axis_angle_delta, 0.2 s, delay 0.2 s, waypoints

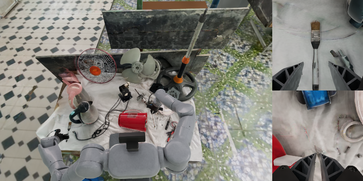R 434 -164 59, -16 20 -97, -19 -97 -17, 5. L 275 591 54, 52 -1 -85, -1 -100 0, 42. Camera -96 -20 1329, 52 -1 -85, -4 -100 -2

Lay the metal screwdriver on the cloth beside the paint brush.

right position: 0.2 0.0 0.1; rotation: -0.14 -0.34 0.93 0.3; gripper: 0.0
left position: 2.1 1.6 4.4; rotation: 0.87 -0.49 -0.11 6.8; gripper: 4.2
